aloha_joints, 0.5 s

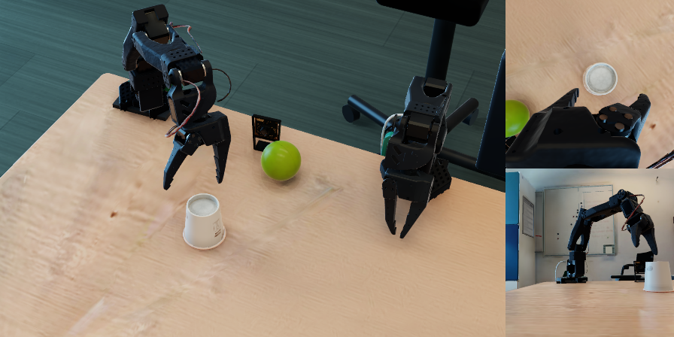R joints -47 25 -33 75 -88, 205 212 90, 25 28 -93, 72 -69 -1, 68. Camera 997 596 933, -68 -27 -68, -37 93 0
[-0.823, 0.435, -0.573, 1.315, -1.537, 0.59]

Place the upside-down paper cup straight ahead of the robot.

[-0.836, 0.545, -0.738, 1.380, -1.536, 0.59]
